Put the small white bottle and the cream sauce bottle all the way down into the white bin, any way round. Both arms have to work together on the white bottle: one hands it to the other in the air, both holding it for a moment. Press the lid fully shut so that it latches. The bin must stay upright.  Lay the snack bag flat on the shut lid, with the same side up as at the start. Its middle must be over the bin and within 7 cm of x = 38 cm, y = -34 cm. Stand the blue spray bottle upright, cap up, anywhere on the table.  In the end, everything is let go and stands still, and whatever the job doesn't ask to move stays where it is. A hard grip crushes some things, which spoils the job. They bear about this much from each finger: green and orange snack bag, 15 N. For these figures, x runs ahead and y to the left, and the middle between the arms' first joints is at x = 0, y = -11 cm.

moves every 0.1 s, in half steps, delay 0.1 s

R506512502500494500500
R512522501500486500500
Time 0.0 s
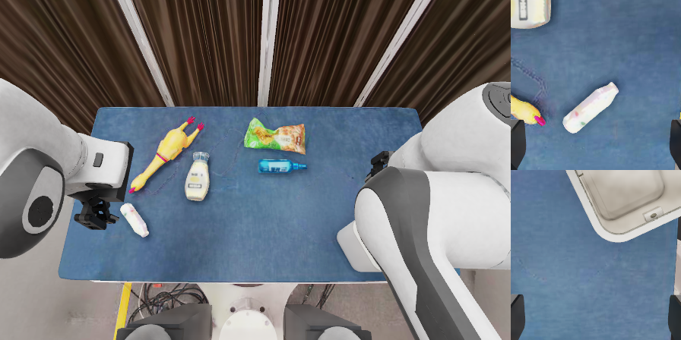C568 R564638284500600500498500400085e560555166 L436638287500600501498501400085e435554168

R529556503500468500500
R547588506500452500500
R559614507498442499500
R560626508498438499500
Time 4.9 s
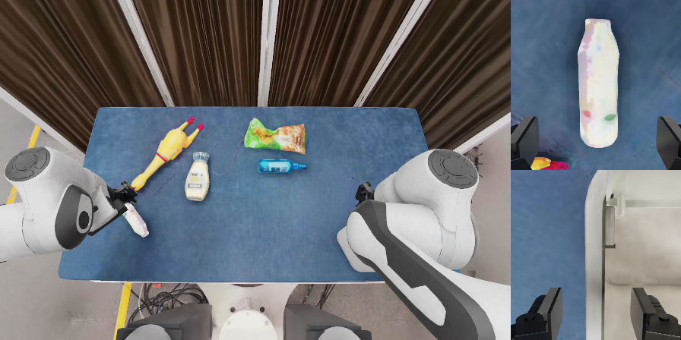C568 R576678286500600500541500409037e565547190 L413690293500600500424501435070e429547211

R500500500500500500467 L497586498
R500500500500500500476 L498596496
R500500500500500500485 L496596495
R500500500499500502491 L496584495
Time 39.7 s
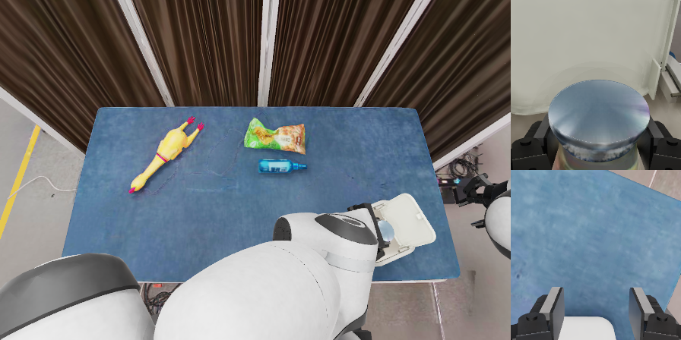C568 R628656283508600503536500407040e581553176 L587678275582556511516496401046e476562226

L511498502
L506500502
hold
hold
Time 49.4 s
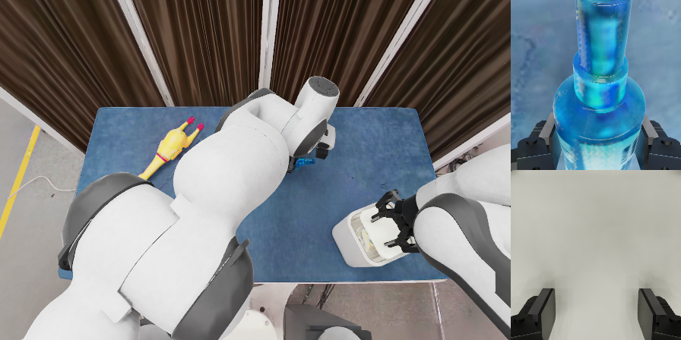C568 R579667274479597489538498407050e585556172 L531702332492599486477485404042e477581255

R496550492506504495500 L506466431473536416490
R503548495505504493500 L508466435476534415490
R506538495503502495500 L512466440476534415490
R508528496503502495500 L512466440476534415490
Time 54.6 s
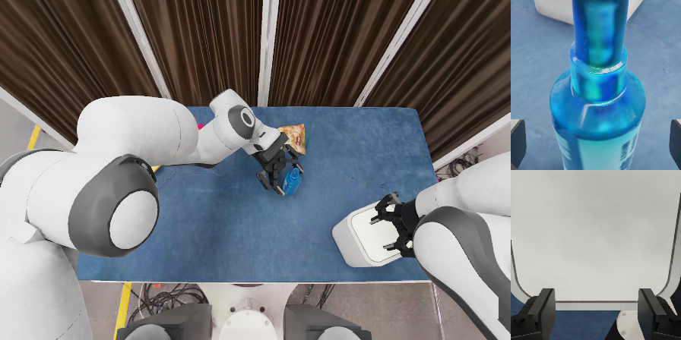C568 R578663273480598492536500407050e584559165 L535701316563557447435500424085e448587272

L498498496
L496502495
L497502493
L498502496
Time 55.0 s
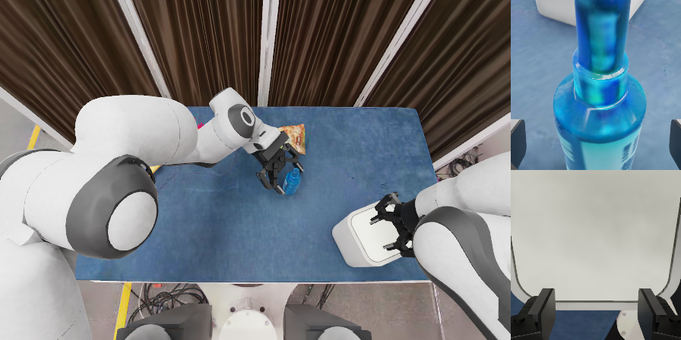C568 R578663273480598492536500407050e584559165 L535700316562557447435500424085e448586272

hold
hold
hold
hold
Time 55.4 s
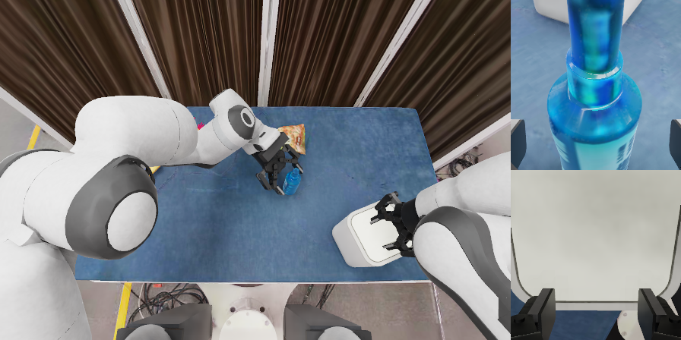C568 R578663273480598493536500407050e584559165 L535700315562557447435500424085e448586272

hold
L490488508
L480478518
L458454536
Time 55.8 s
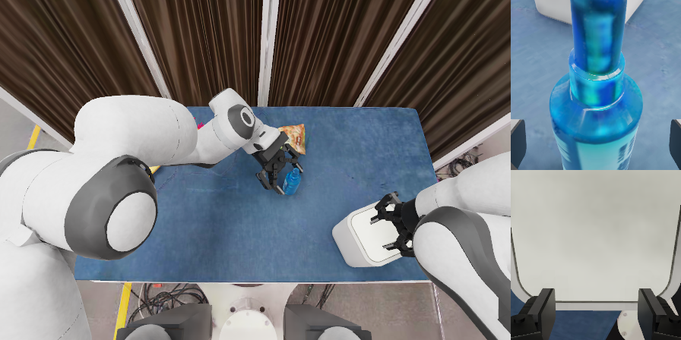C568 R578663273480598493536500407050e584559165 L535700316562558447436500424085e448585271

L439432550
L434434574505492518500
L434444595512484535500
L454468602520474552500
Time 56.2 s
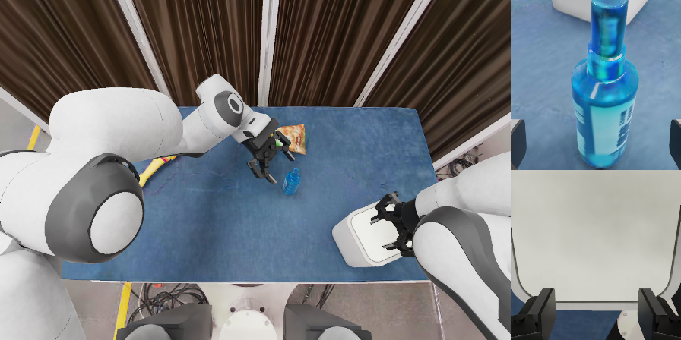C568 R578663273480598493536500407050e584559165 L527692325563561452440499420085e446582269

L476492602526468564500
L494510600529466571500
L502518599530464572500
L500522602530462572500
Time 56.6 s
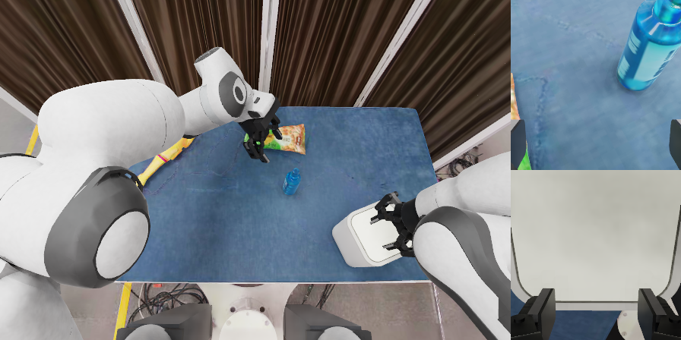C568 R578663273480598493536500407050e584559165 L521690340547583471456493410085e450577264

L493522609530460572500
L489536611530462569500
L489550614529462567500
L497568588520474548500
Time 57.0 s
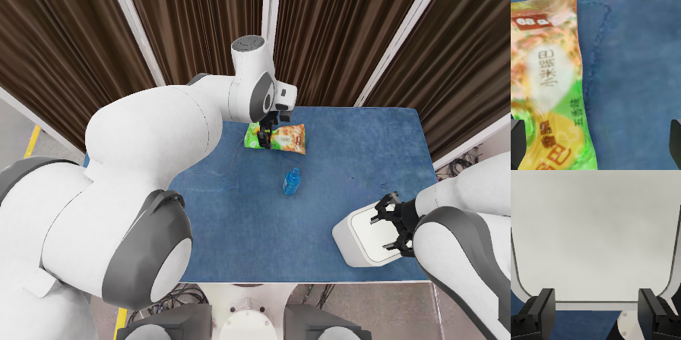C568 R578663273480598493536500407050e584559165 L519691353517598491478495402085e462578262

L502580564513486531500
L502566543507494517500
L499546533505498511500
L500524529504500508500
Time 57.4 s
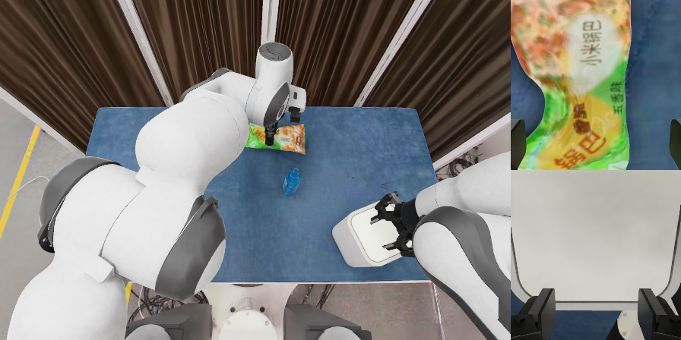C568 R578663273480598493536500407050e584559165 L519699360503600498488498401085e470585264

L503510524504502508500
L504506519503502507500
L503508517503502507500
L504510512501502506500
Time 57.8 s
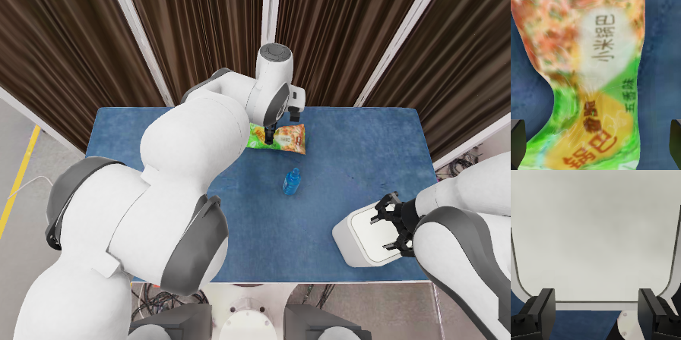C568 R578663273480598493536500407050e584559165 L519700362502600499489500401085e470587264

L503510507
L501506503
hold
L497498498
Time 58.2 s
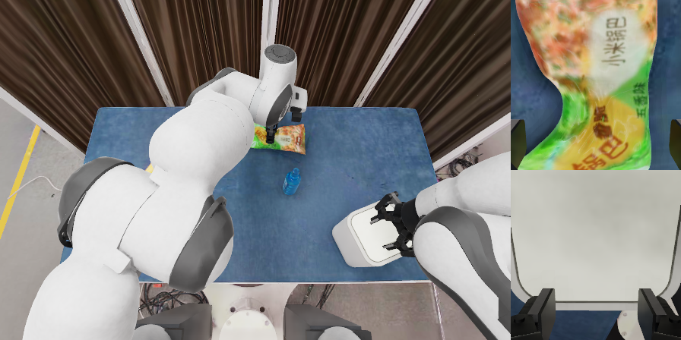C568 R578663273480598493536500407050e584559165 L519702363500600500488500401085e472590265

L497496498
L498496496
L498498496
L498498496
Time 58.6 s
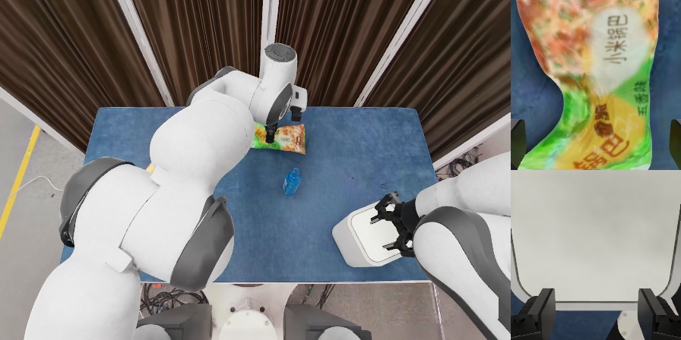C568 R578663273480598493536500407050e584559165 L519702363500600500488500401085e472590265

L498498496
L498498496
L498498496
L498498496
L498498496
L498498496
L498498496
L498498496
L498498496
L499498497
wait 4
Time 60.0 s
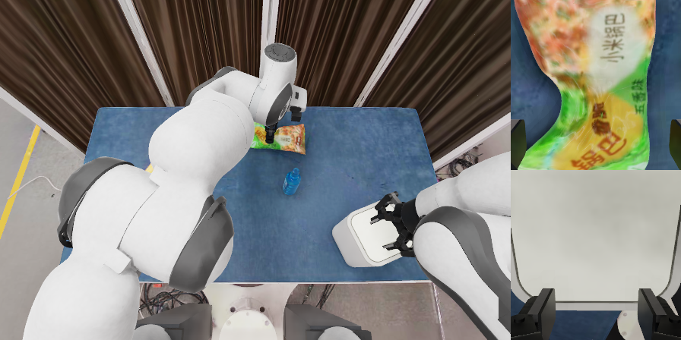C568 R578663273480598493536500407050e584559165 L519701363500600500488499401085e472590265

hold
L504510498
L505520496
L506530495501502498500
L509538497
L512542501503504499500
L513546506
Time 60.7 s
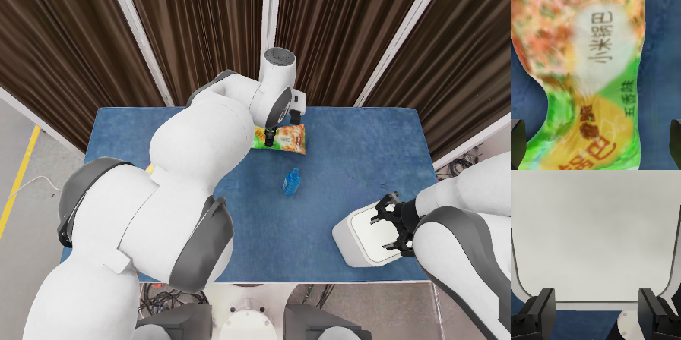C568 R578663273480598493536500407050e584559165 L519704361499600498488498401085e472590265

L512548511504504498500
L510548514506504499500
L509548516506504499500
L510548517507502497500
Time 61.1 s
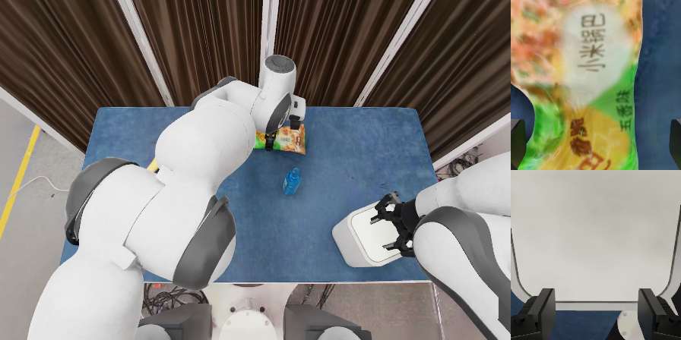C568 R578663273480598493536500407050e584559165 L519709360499600497488497401085e472592266

L510544517507502497500
L510540517504502498500
L510532514
L510524517
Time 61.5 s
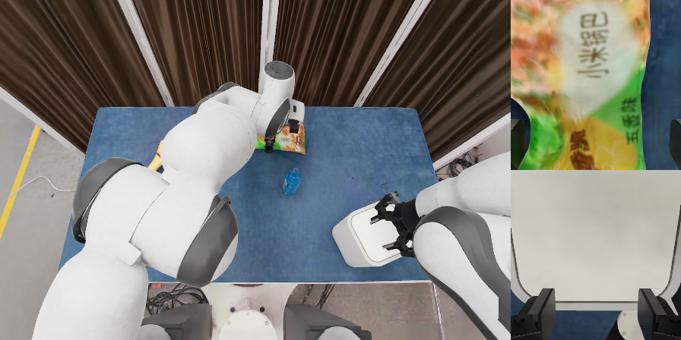C568 R578663273480598493536500407050e584559165 L519713359499600498488498401085e473594267

L512518518505502496500
L512514521505502496500
L512514521505502496500
L512514521505502496500
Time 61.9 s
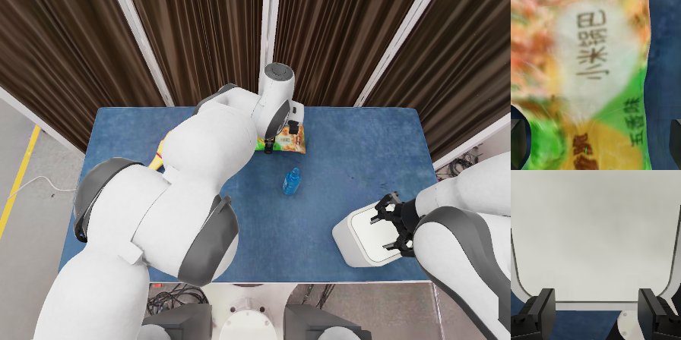C568 R578663273480598493536500407050e584559165 L519714359499600498488498401085e473594267

L512514518
L508512513
L506506509
L503502507
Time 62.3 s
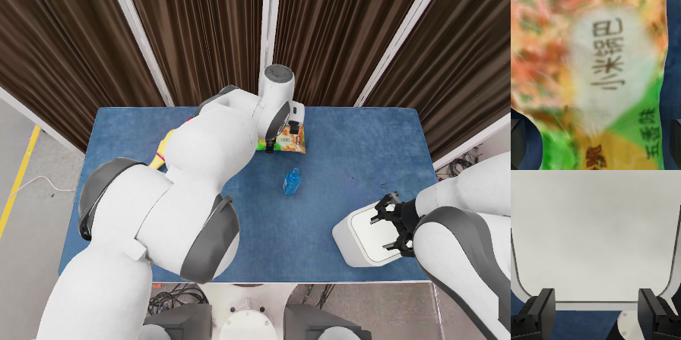C568 R578663273480598493536500407050e584559165 L520716361500600500487500401085e473596268

hold
hold
L499498497
L499498494
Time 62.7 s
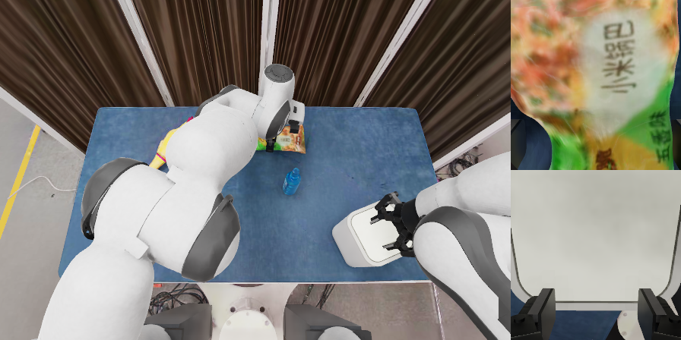C568 R578663273480598493536500407050e584559165 L520716362501600500487500401085e473597268

L499498494
L499498494
L498498496
L498498496
L498498496
L498498496
L498498496
L498498496
L498498496
L498498496
L498498496
L497498493499498502500
L496498492499494502500
L495498489499492502500
L494496488499488502500
L494496491499488502500
L496494495501490503500
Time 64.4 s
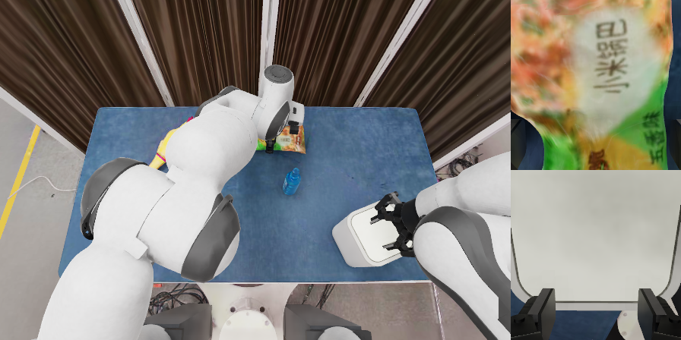C568 R578663273480598493536500407050e584559165 L520716361501600499488499401085e473597268

L498494496502492501500
L497494498502492501500
L497496498502492501500
L498496499
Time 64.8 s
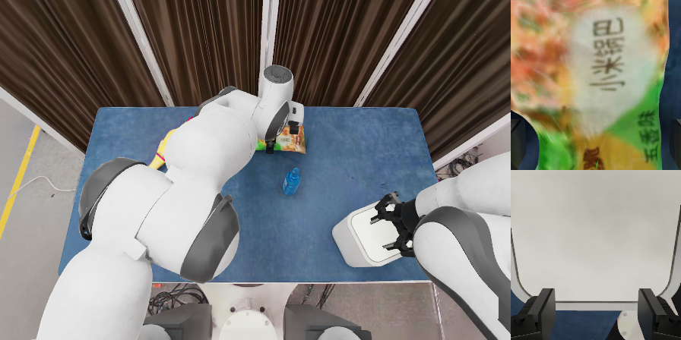C568 R578663273480598493536500407050e584559165 L520716361501600499490499401085e473596268

hold
hold
hold
hold
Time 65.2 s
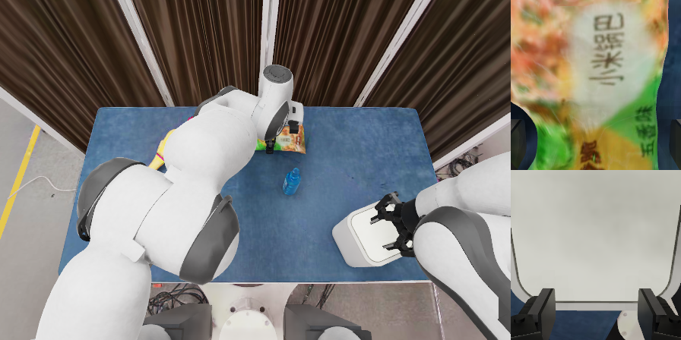C568 R578663273480598493536500407050e584559165 L519715360500600499492499400085e473595267

hold
hold
hold
hold
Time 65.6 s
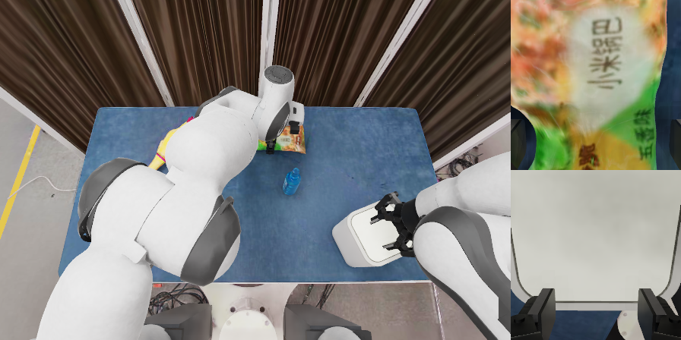C568 R578663273480598493536500407050e584559165 L519715360500600500492500400085e474595267

hold
hold
hold
L500502500500502500480
L500502500500502500480
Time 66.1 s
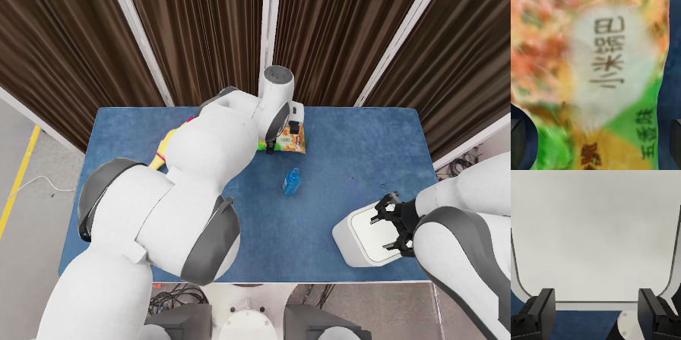C568 R578663273480598493536500407050e584559165 L519716360500600500492500400083e474595267

L500502500500502500483
L502500501500502500492
hold
hold
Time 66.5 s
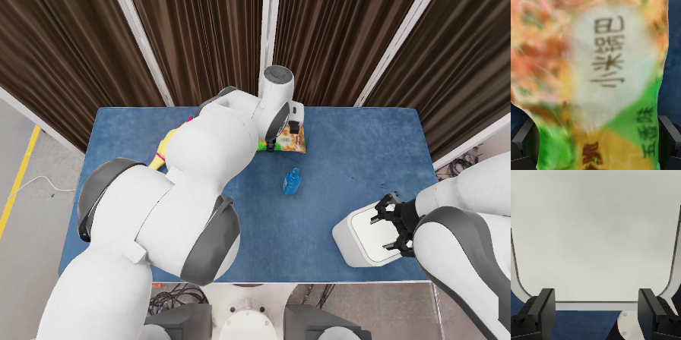C568 R578663273480598493536500407050e584559165 L519715360500600500492500400064e474595267

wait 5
L500484500
L500464500
L500446500
L500428500
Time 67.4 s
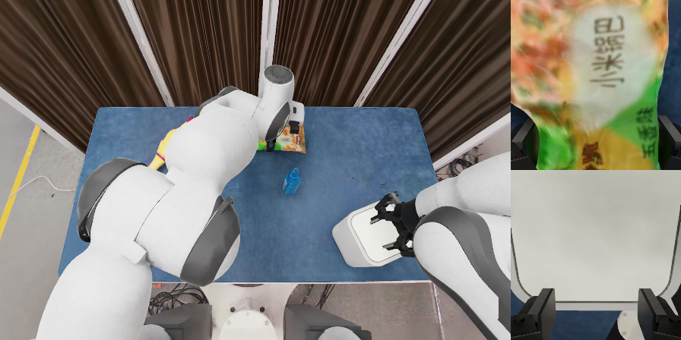C568 R578663273480598493536500407050e584559165 L520714361500600500492500400064e473594267

L495438497
L493454493
L491474489
L489486488
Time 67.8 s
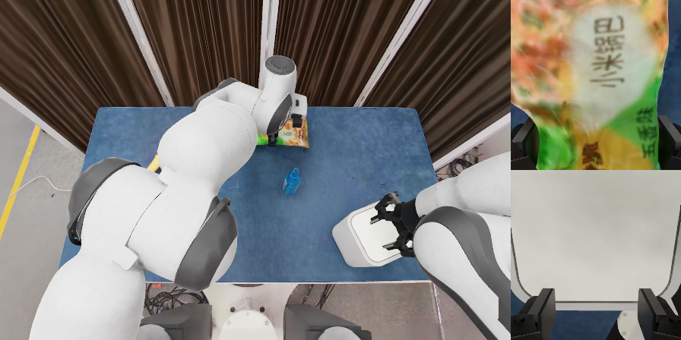C568 R578663273480598493536500407050e584559165 L521708362501600502492502400064e473592266

L489490488495500504500
L488488489
L490486493
L492488497
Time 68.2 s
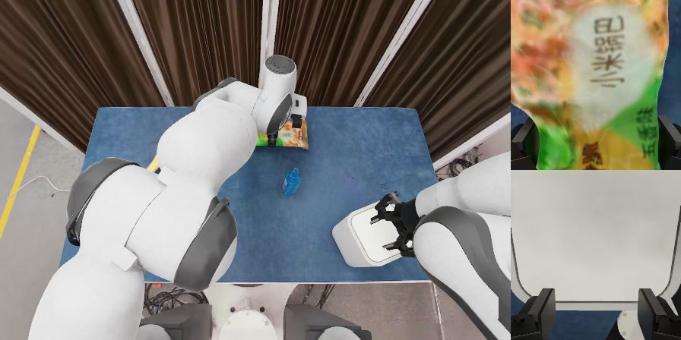C568 R578663273480598493536500407050e584559165 L520707361501600500491500400064e473591266

L494492498
L496498499
hold
hold
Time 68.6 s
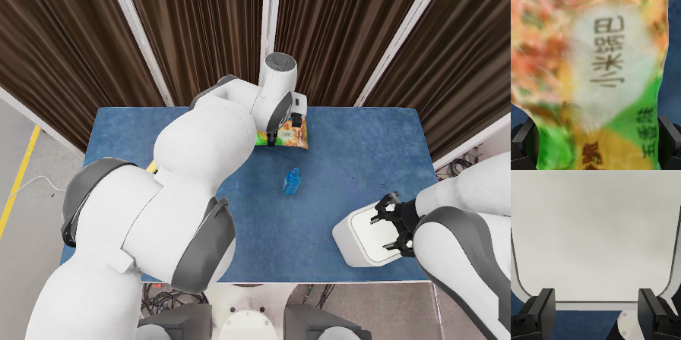C568 R578663273480598493536500407050e584559165 L520706360500600499491499400064e472590265

hold
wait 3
R507488505 L507488493500502500500
R514478507 L511474484500506500500
R534446518 L528438456500518500500
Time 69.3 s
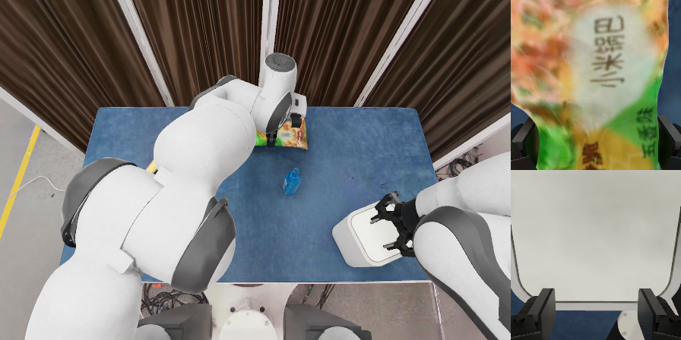C568 R578663273480598493536501407050e584559165 L519706360500600499491499400064e472589264

R551416525 L543406427500528500500
R567388529 L555378402498536499500
R577372533 L558362387498540499500
R578372532 L556358381498542499500
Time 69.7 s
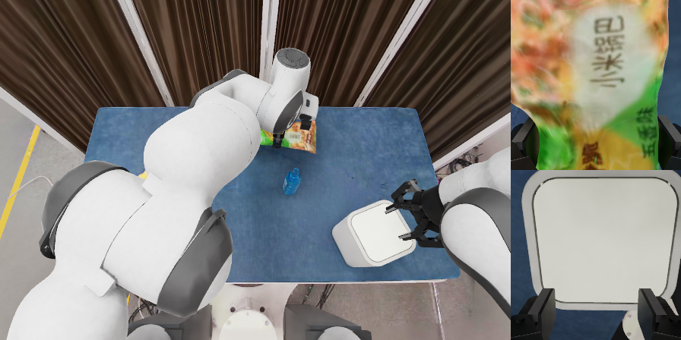C568 R585652278480598495536503407050e584559165 L526694353500600500479500402064e472581259

R574378530493498500500 L550360382498544499500
R557406523491498499500 L548370378500546500500
R543432515491498499500 L549378376500546500500
R525464505491498499500 L557402364500552500500
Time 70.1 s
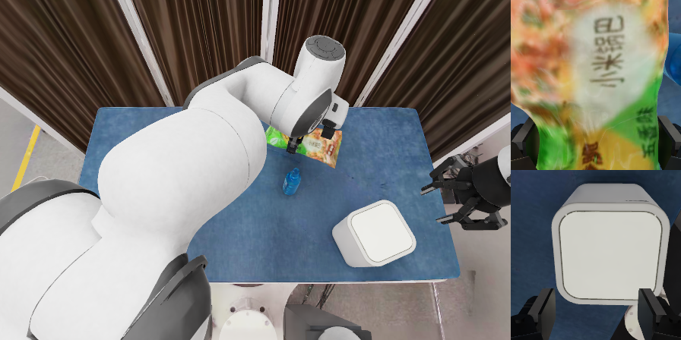C568 R595634283480598497536504407050e585558168 L536672337500600500458500409064e469568247

R514484497491500499500 L566424356500556500500
R507494493491500499500 L571462348500560500500
R505496489492500502500 L576490344499562502500
R504494488493500500500 L576516344499562502500
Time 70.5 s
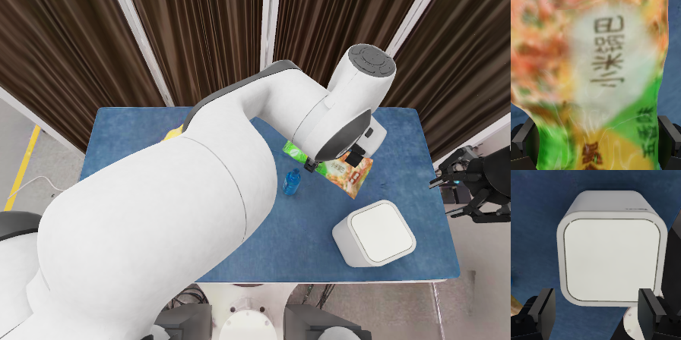C568 R597632285481598496536503407050e584556171 L547660316500600500435500424064e466560236

R505492489493500500500 L577530349500562500500
R504492491 L569540372499556497500
R503494495 L561546394501548496500
L540546438503532495500
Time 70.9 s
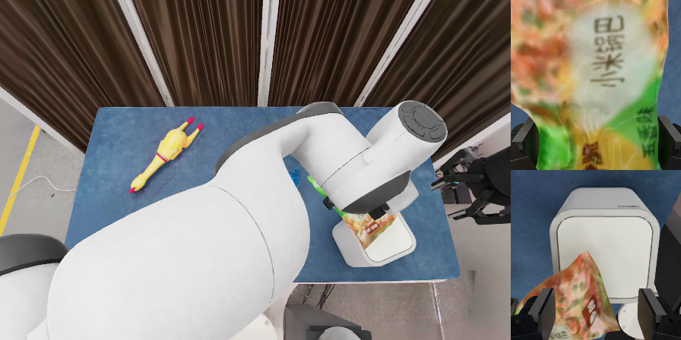C568 R597631284480598493536501407050e584556171 L559664292498600498415497447064e468558231

L524544473503520495500
L514540497502510494500
L512536508501506496500
L513526509501504496500
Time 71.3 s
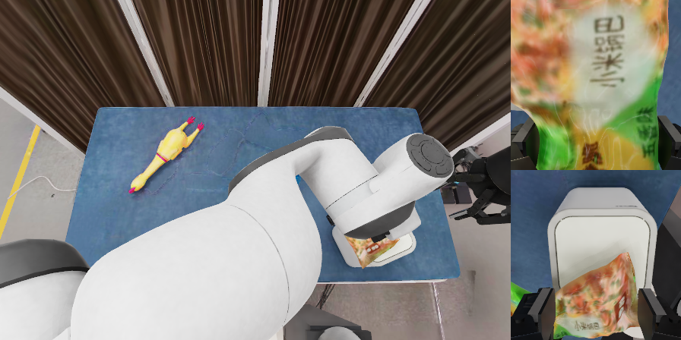C568 R597631284481598492536500407050e584556172 L561670285498600499411497455064e469559229

L515518510502504494500
L515512510502504494500
L513508509502502494500
L513508509
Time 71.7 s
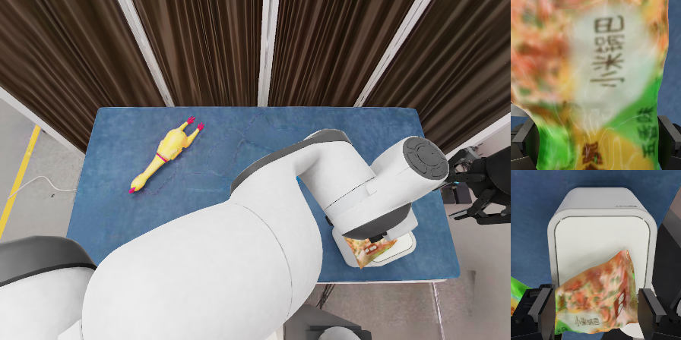C568 R597631284481598492536500407050e584556172 L561672285498600499410498456064e469559230

L513508509
L510508507
L507506505
L503504502
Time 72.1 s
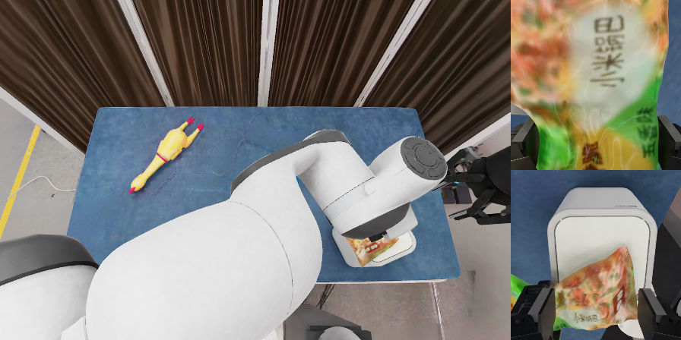C568 R597631284481598492536500407050e584556172 L562672286500600500410500456064e470559230

hold
hold
hold
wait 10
L501498498500500500521
